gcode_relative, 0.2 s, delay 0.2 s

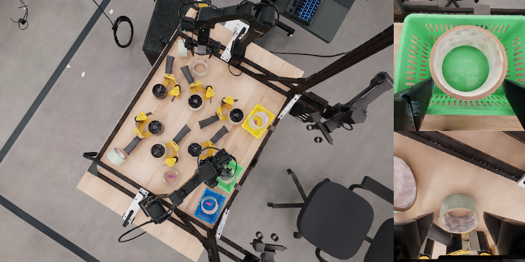R 169 -353 75, -12 30 -95, -93 -37 0, 79. L -242 127 53, -53 0 -85, -2 100 1, 77. Camera -53 80 1090, 4 -7 -100, -86 -51 0

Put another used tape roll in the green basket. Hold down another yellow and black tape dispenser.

T1 G91 G1 X-0.4 Y-0.1 Z-0.3 A0.0 B0.0 C0.0 S79.6
T2 G91 G1 X0.7 Y-1.2 Z0.8 A0.0 B0.0 C0.0 S41.4
